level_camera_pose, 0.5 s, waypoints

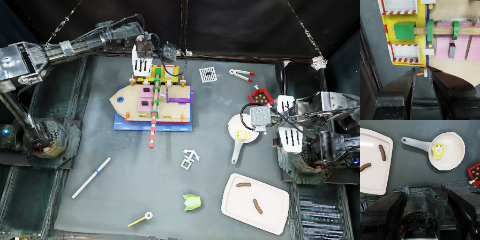R 269 666 206, -17 99 2, 5 -1 100, 48. L -132 753 480, -3 100 8, -3 7 -100, 15. Camera 899, 0 94 35, 100 0 0
R567666301483599502505499600048 L467688370497600508497507400015

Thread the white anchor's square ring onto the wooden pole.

R567666301483599502505499600049 L468686370499600508497508400015
